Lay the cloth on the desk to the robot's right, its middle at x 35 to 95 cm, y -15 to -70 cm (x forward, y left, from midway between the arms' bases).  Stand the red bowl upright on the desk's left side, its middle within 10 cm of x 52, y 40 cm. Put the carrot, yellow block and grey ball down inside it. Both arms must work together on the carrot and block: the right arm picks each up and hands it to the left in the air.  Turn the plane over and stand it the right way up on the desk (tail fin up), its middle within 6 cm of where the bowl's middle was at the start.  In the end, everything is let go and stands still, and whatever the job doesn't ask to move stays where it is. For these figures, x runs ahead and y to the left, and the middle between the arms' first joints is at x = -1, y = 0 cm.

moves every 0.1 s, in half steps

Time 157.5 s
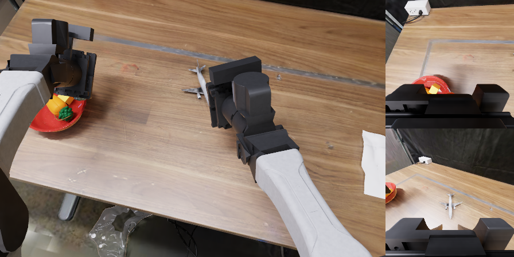C563 R514660348475551582596500529039 L429666362499580559598511487036

R498496501 L448444460504526509490
R501494502 L436454451499528510490
R500496500 L452458460500522507490
R501496502 L447454456498522508490
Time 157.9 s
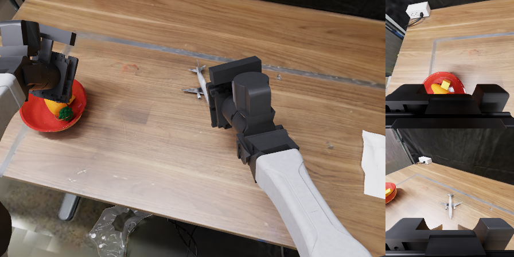C563 R514660348475551582596500529039 L418664359502581559596514478036

R501496502 L446454451499526510490
R501496502 L441452443498530511490
R498496501 L458454451498524508490
R498494501 L465484461500522507490
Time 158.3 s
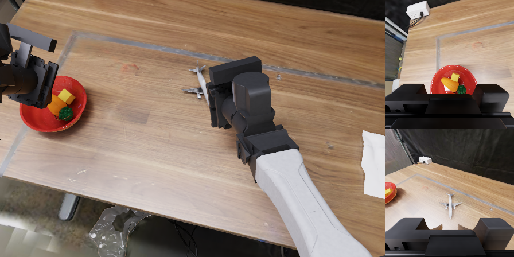C563 R514660348475551582596500529039 L408662355504582557593517469036

R501496502 L476518470499520506490
R501496502 L482538476499520506490
R500494500 L489520491503516505490
R498496501 L494514506509512503490
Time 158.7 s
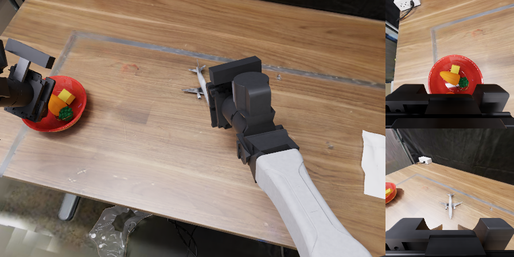C563 R514660348475551582596500529039 L405670350507584553591517462036

R501496502 L499516513509508503490
R498496501 L505526511508506502490
R498496501 L505530508504504502490
R501496502 L504530507
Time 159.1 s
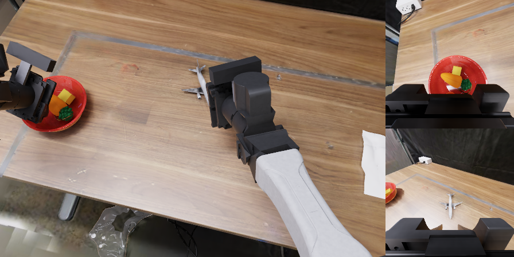C563 R514660348475551582596500529039 L404672352507582556590519461036

R500496500 L506530506
R498494501 L506528501
R498494501 L507528500
R500496500 L507526500
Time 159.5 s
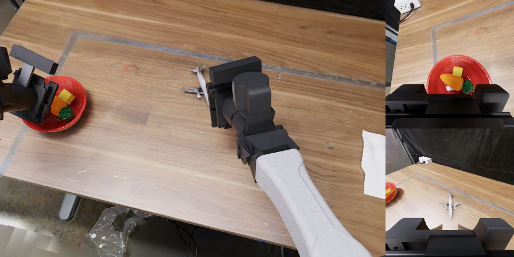C563 R514660348475551582596500529039 L404676353507582557590520461036

R498494501 L507528500
R498496501 L505522497
R500496500 L507518496
R498496501 L506512494
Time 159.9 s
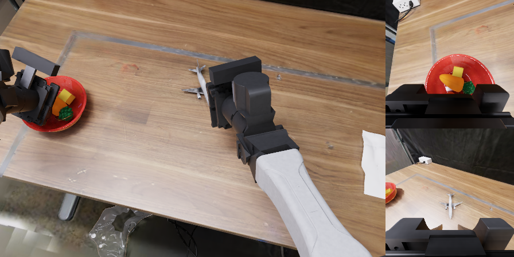C563 R514660348475551582596500529039 L404677354507582557590520461036

R498496501 L507510496
R500496500 L507510493
R500496500 L507510493
R498496501 L507510493
R498496501 L506510491
R500496500 L507510493
R498496501 L506510491
R501494502 L506512491
R501496502 L506510491
R498496501 L507510493
R498496501 L507510493
R499494503 L507510493
R501496502 L507510493
R501496502 L507510493
R498496501 L506510491
R498496501 L504508492
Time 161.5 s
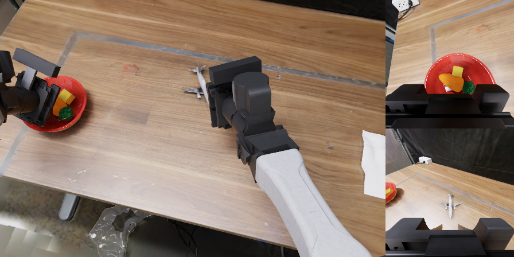C563 R514660348475551582596500529039 L404678353507582557590520461036

R501496502 L504504495
R498496501 L504498499
R498496501 L504498499
R498496501 L504498499500502500518
R501496502 L504498499500502500518
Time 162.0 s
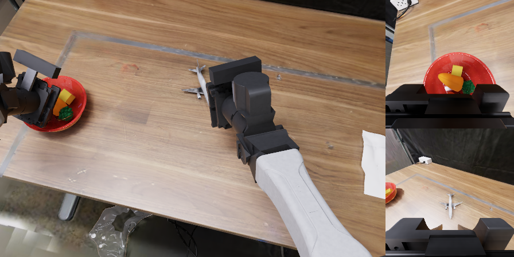C563 R514660348475551582596500529039 L404679353507582556590519461037

R501496502 L504498499500502500517
R498496501 L504498499
R498496501 L504498499
R501496502 L504498499
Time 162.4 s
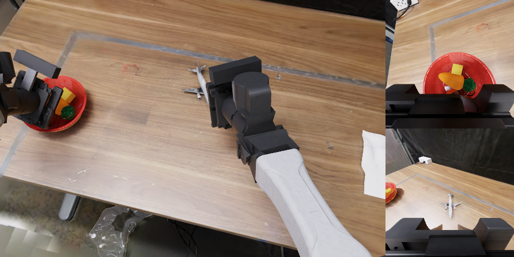C563 R514660348475551582596500529040 L404679353507582556590520461053

R500496500
R501496502 L504498499
R501494502 L506450498503498501500
R498496501 L509400496504496502500
R498496501 L515366476504496502500
R501496502 L519336459507496503500
R501496502 L513360458507494503500
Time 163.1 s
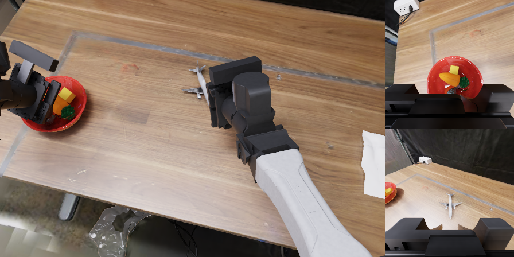C563 R514660348475551582596500529039 L406668350508583556589519459053

R498496501 L508392454504494502500
R498496501 L505430456501494502500
R501496502 L505456449496494501500
R501496502 L506464448494494502500
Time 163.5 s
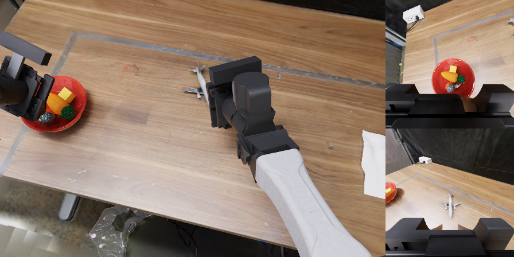C563 R514660348475551582596500529039 L407660347508582557589520460053

R498496501 L505466449496494501500
R498496501 L504466459497494502500
R501496502 L504470473
R498496501 L502474484501496502500
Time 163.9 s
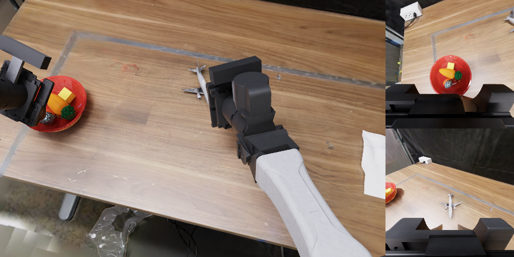C563 R514660348475551582596500529039 L408659344508583556589519459053

R498496501 L504478492503498501500
R498496501 L502482496
R499496503 L502482496
R498496501 L501482494
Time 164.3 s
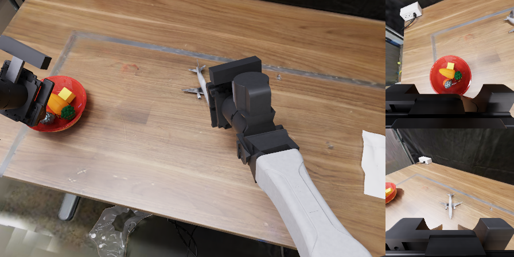C563 R514660348475551582596500529039 L408659344508583556589519459053

R500496500 L501480494
R501496502 L501482494
R498496501 L501482494
R498496501 L502480496
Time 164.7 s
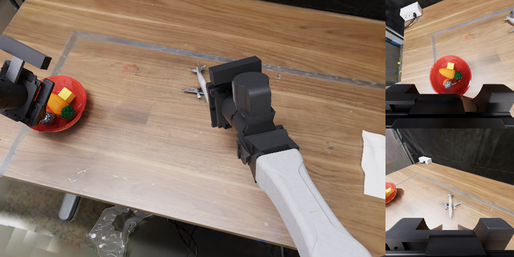C563 R514660348475551582596500529039 L408659344508583556589519459053

R501496502 L501480494
R498496501 L501482494
R501496502 L501482494
R501496502 L499482496
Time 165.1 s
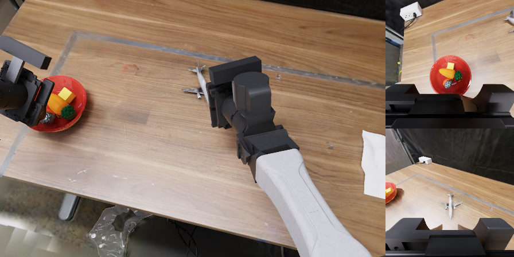C563 R514659348475551582596500529039 L408659344508583556589519459053

R498496501 L501482494
R498496501 L501482494
R498496501 L502480496
R501496502 L501480494
R498496501 L501482494
R501496502 L501480494
R501496502 L501482494
R498496501 L501480494
R498496501 L501482494
R498496501 L501482494
R501496502 L501482494
R501496502 L501482494
R498496501 L501482494
done
